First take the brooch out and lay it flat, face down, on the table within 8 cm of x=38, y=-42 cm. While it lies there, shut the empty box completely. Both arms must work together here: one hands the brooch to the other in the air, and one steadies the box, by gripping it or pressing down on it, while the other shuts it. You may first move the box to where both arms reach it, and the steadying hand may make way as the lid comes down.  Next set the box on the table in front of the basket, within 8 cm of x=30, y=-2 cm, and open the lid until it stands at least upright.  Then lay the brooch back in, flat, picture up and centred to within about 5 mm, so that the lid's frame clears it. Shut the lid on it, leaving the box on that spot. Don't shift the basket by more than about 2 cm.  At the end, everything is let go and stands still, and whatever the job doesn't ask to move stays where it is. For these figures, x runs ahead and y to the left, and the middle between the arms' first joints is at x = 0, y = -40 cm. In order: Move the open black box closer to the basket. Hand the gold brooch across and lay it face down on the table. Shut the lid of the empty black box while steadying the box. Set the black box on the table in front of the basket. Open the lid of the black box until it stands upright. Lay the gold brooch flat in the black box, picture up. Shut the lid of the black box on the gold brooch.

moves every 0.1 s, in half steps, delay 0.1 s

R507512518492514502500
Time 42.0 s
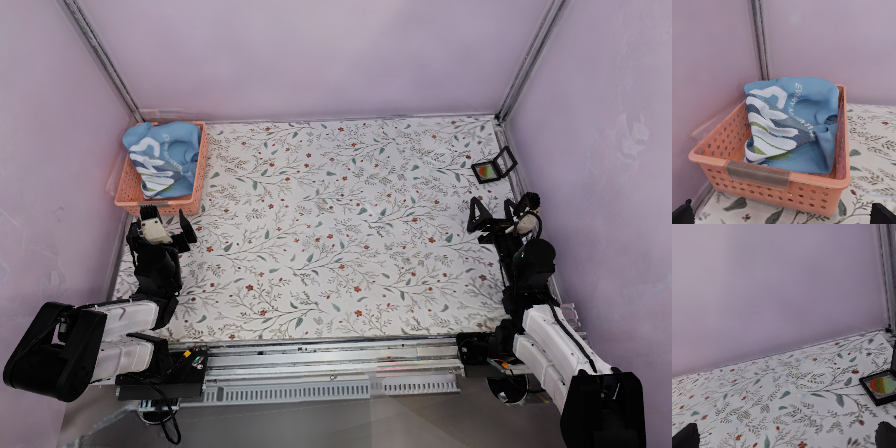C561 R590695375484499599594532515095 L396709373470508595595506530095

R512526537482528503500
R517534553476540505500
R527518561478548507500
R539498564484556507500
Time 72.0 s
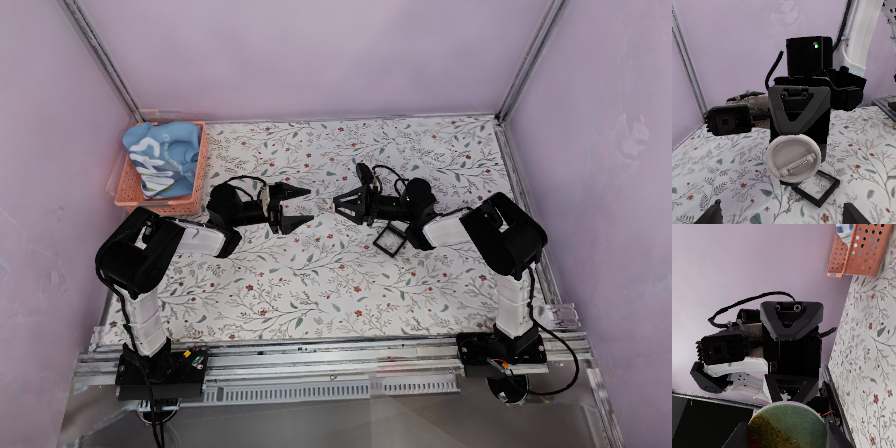C561 R499701375400493504494599515042 L487700375599494512513516402066

R502508500
R502506500
R502506500
R502506500 L520502499
R502504500 L536504498
R500504500 L546506498
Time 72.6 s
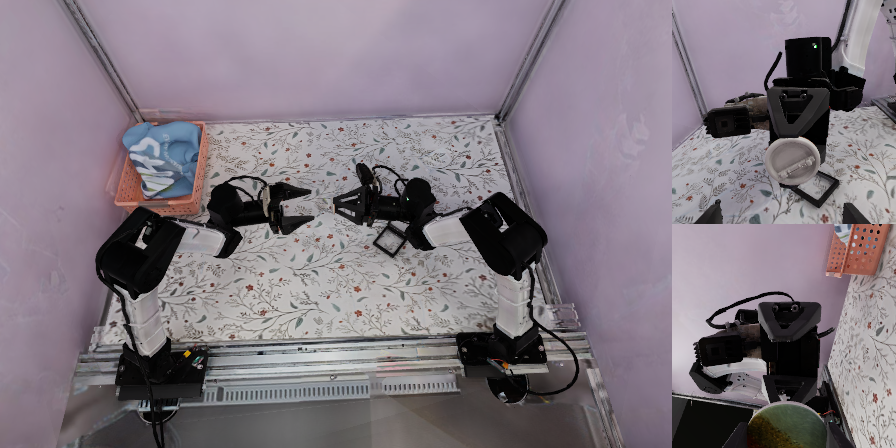C561 R499701375400494504494599514042 L488700374599494511512516402066

L542508502
L530508510
L521506515500492502500
L519504515500494500500
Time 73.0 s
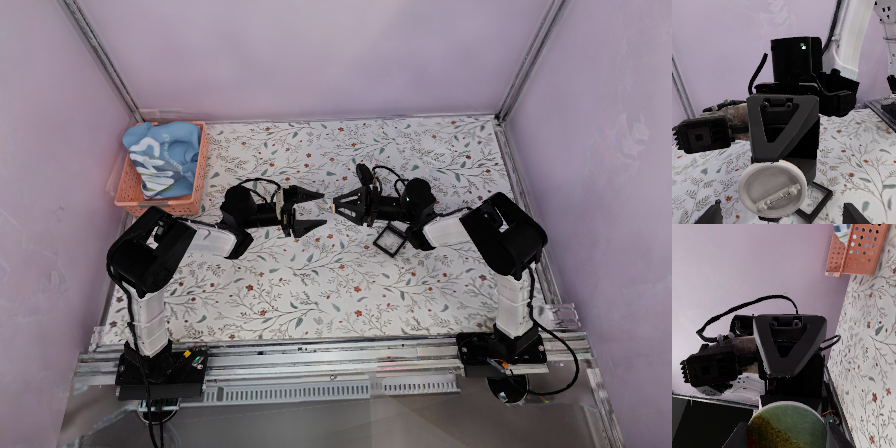C561 R499702375400494504495599514042 L495701372599494508509516402066

L517502515500494500500
L515504513500494500500
L513504511500494502500
L515502513500494500500
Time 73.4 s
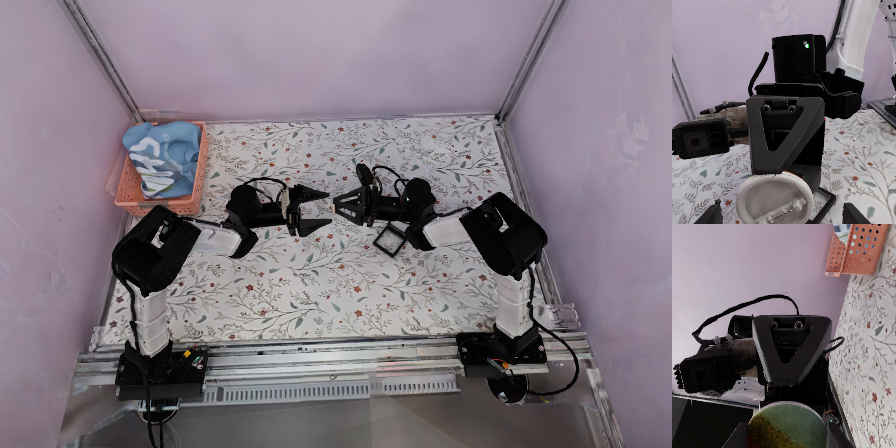C561 R499702375400494504495599514042 L498701373599494508509516402066

L511502513
L507502512
L501502510
L499500510
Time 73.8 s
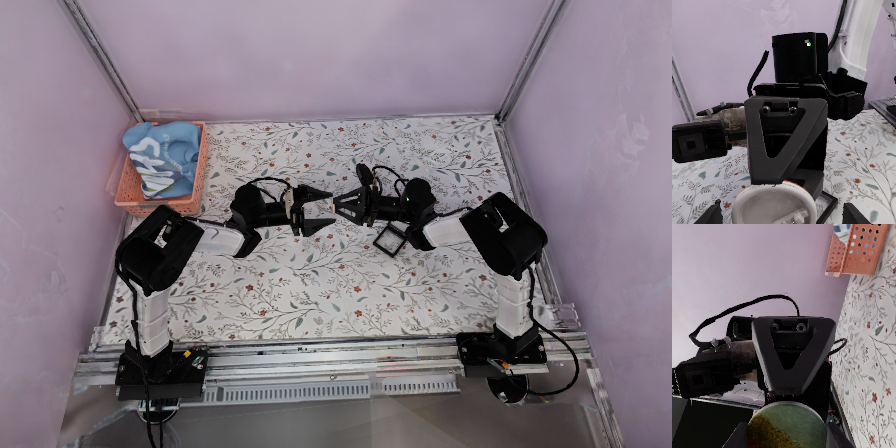C561 R499702375400494504495599514042 L499702373599494509510516402066

L500500508
L500498508
L500500508
L500500506
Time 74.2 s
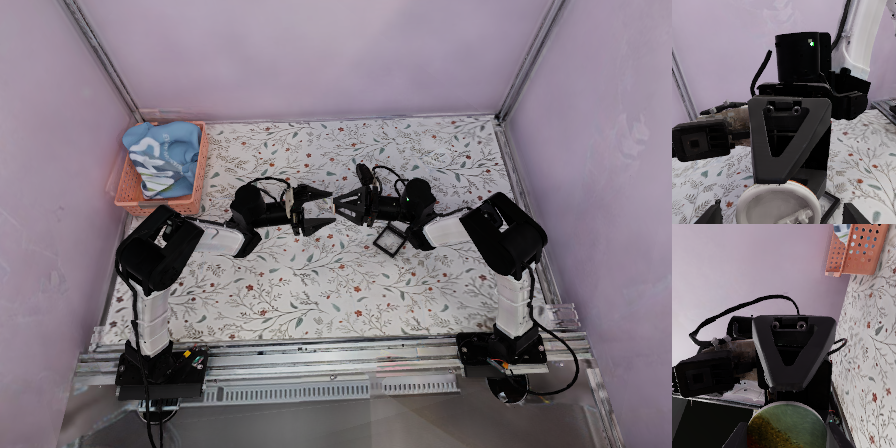C561 R499702375400494504495599514042 L499702374599494510511515402065

hold
hold
hold
hold
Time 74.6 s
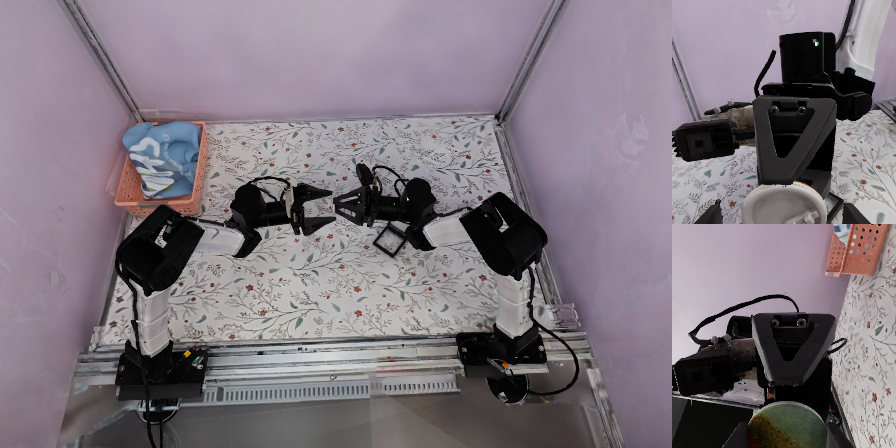C561 R499702375400494504495599514042 L499701374599494511512516402065

L500500500500500502495
L500500500500500502495
L500500498500500500492
L498496498500500500492
L498494498500500498492
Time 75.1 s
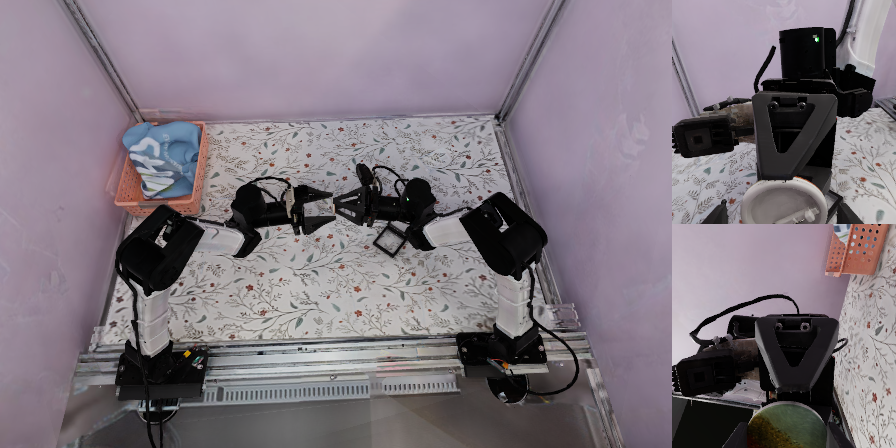C561 R499702375400494504495599514042 L500702375599495511512515402058

L498494498500500498492
L498494498500500498492
L498494498500500498492
L498494498500500498492
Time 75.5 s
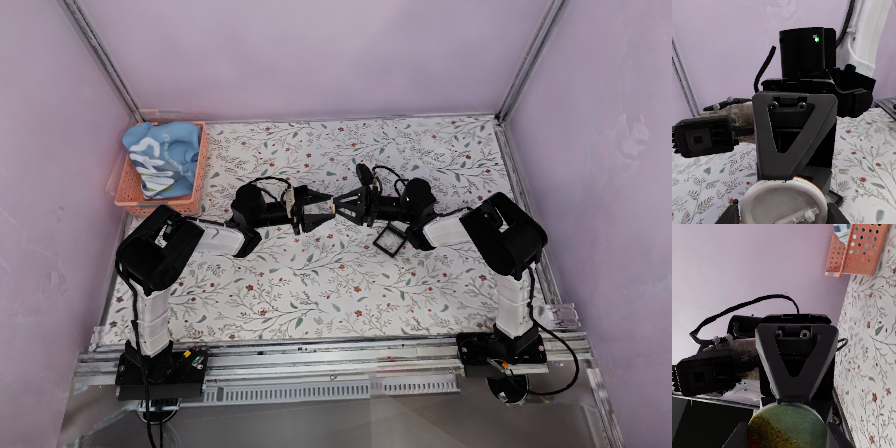C561 R499702375400494504495599514042 L500702375599495511512515402047

L498496498500500500492
L498496498502500500492
L498496500502500500492
L498496498500500500495
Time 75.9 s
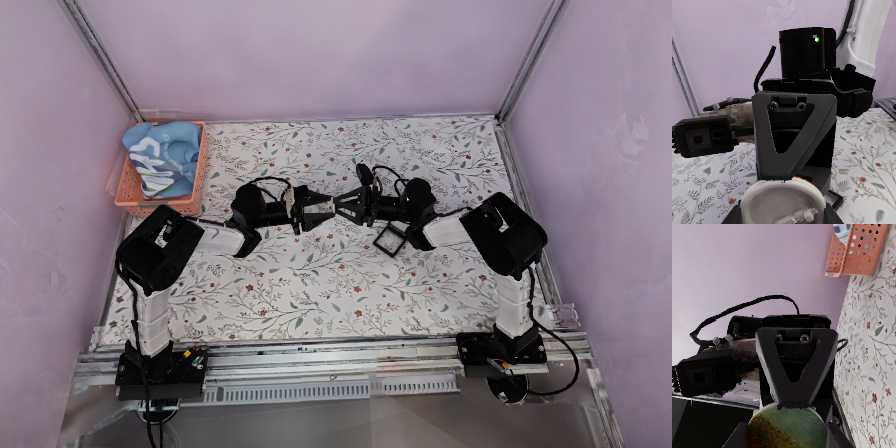C561 R499702376400494504495599514042 L500702375599495511512515402042

L498496498500500500506
R500502500500500500521 L498496498
R500502500500500500521 L498496500
R500502500500500500516 L498496498
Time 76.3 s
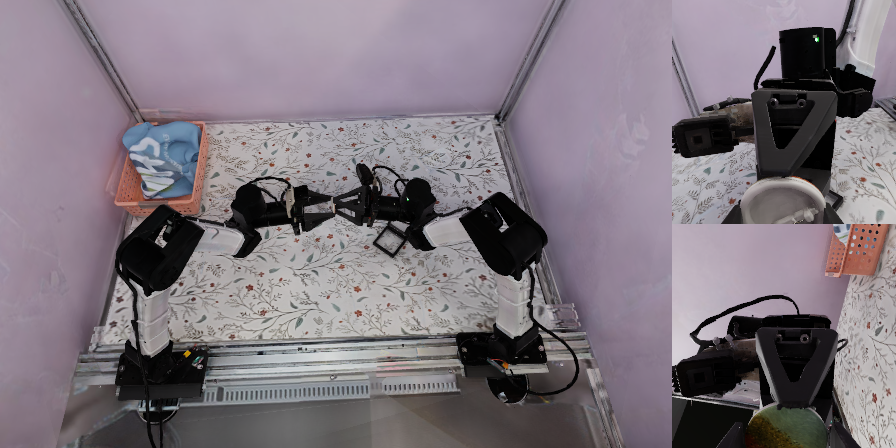C561 R499702376400494504495599514054 L500702375599495511512515402042

hold
hold
hold
R528492501 L476490495498500504500
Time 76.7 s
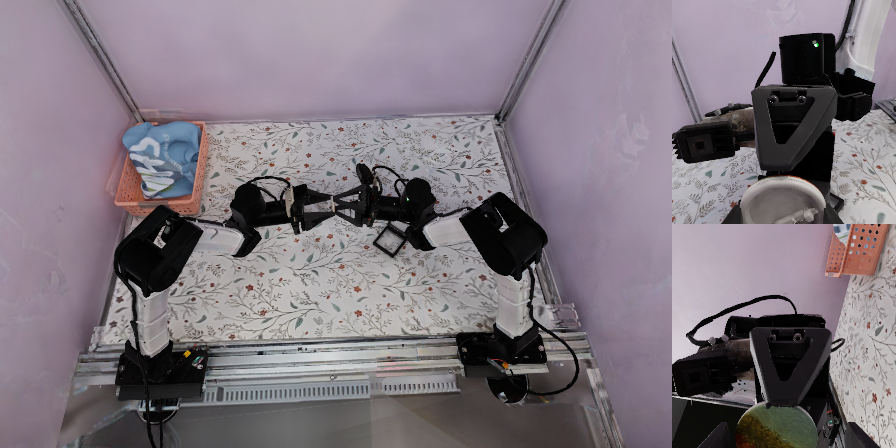C561 R499702376400494504495599514062 L499701374599494511512516402042

R556484503 L455476488496498506500
R580472500502500498500 L456494490489494519500
R594448503508502498500 L470516498486490531500
R590444497514502493495 L490554503480488543500
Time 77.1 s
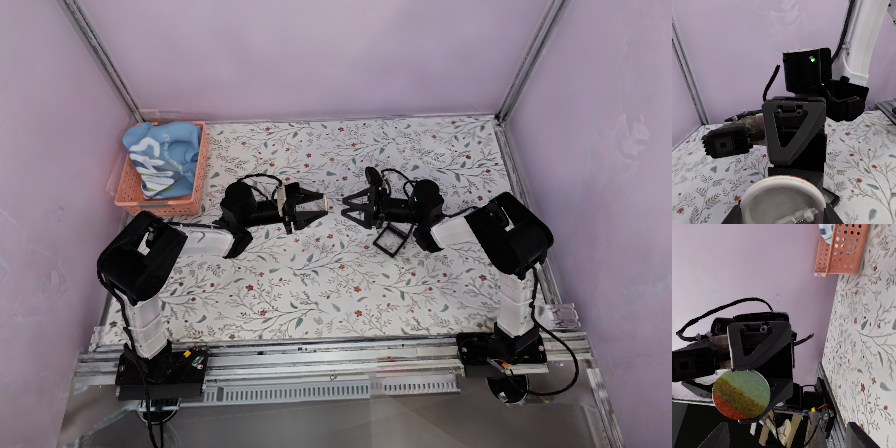C561 R506704377400497507498599511062 L495696373599497514514515402042

R583464490517504485495 L498590506471484551500
R579494488515506477492 L501600512469482554500
R579516490511508473492 L505590510471482555500
R581524492512508471492 L505568510477484553500
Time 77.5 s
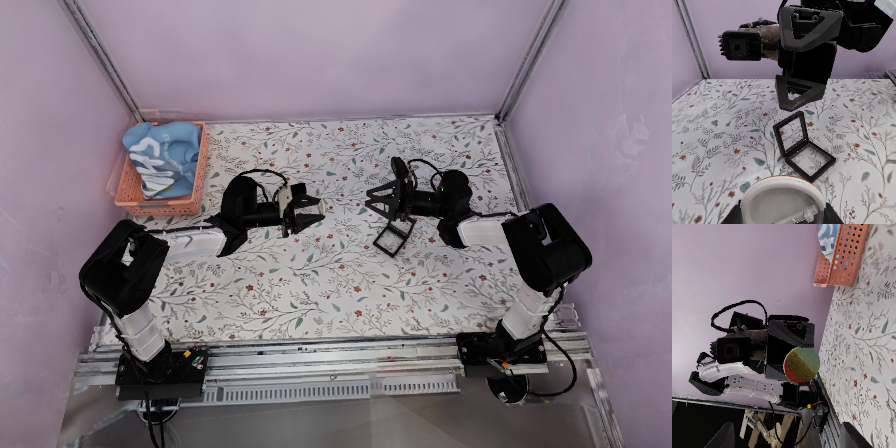C561 R520697377401501511503598517055 L493705373596520521520506402042

R580526494512508469492 L501556510479484551500
R581528492512508469492 L498550508479484551500
R581530490512506469492 L496548506477484551500
R581532490510506468492 L496550504477484553500
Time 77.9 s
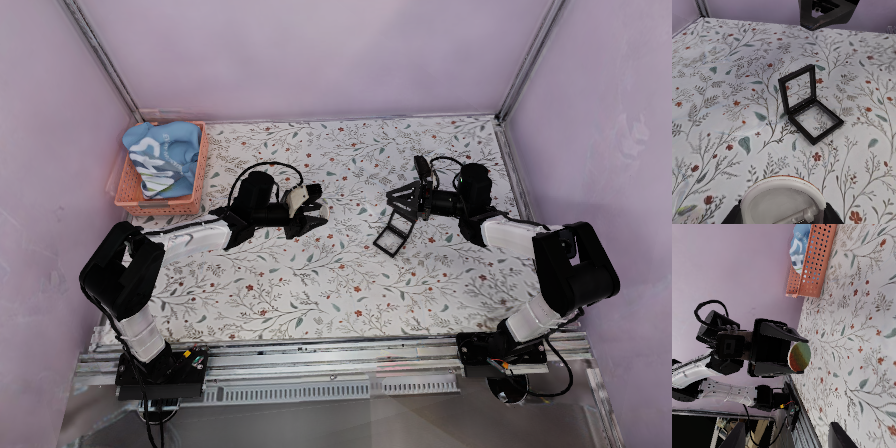C561 R532699378403514519518596522043 L494712375587543525527501404042

R581532490510506468492 L494552502477484553500
R577530490510506470492 L494562500475484555500
R572522494514504471492 L492578498471482557500
R564518497516504471492 L492590496469482556500
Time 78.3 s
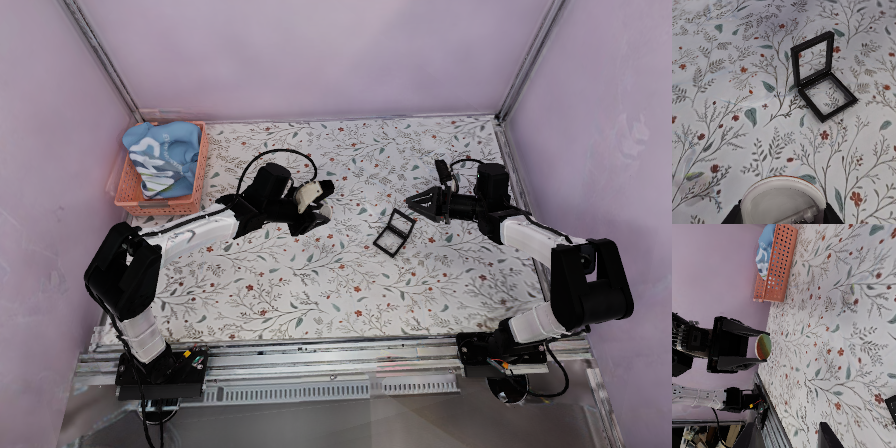C561 R545705378407527526533592522032 L494713376573562527535500406042

R558516503518506471492 L490592493467480556500
R550520507518508469492 L492590494467480556500
R544524508520508469492 L494588496469478554500
R537530512520510469492 L498592492469478554500
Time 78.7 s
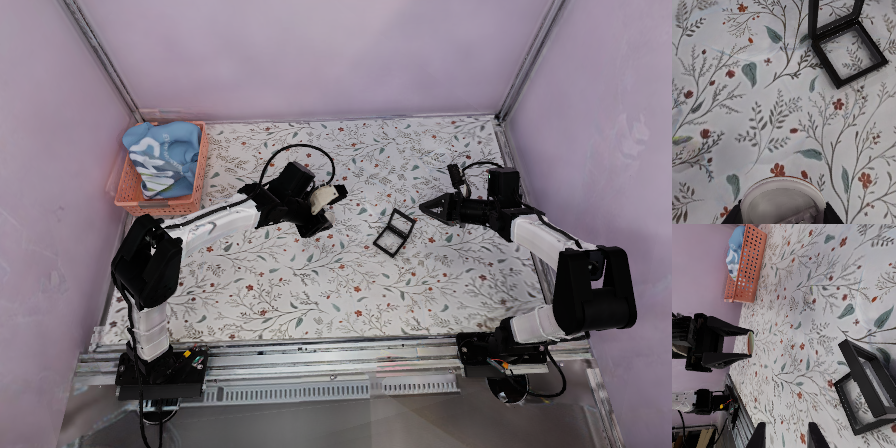C561 R553710378413538531546586524021 L496723376554581524542499409042

R533534514520510469492 L497596488469478554500
R527544511520512469493 L497600486467478556500
R524552509518512469494 L495598486469478554500
R518534509515510477495 L487578483474484543500
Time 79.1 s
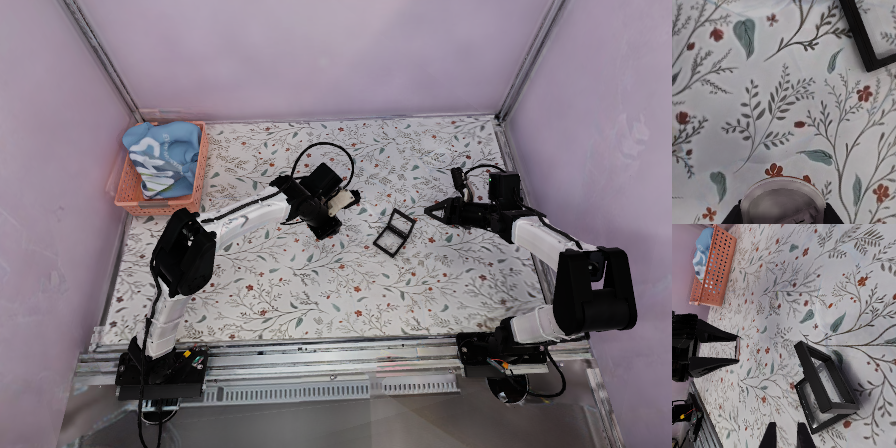C561 R558717379421548537559577525010 L499733377533593519550500414042

R511526515519508479495 L477562479480488531500
R507524514519506479500 L473546479485492521500
R505526512517506481500 L483534487491496514500
R505526512515506481500 L490532491493498510500
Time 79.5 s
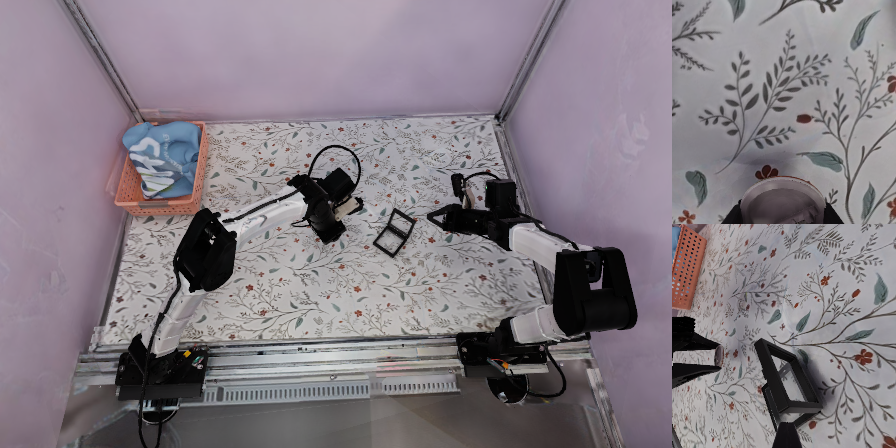C561 R560723379428555543568569525000 L498739376520597513555500416042

R505522514515506485500 L494534492494498508500
R503520512513504485500 L494534492494498508500
R503520510511504487500 L494536492492498508500
R501516510511502489500 L495538490492500508500
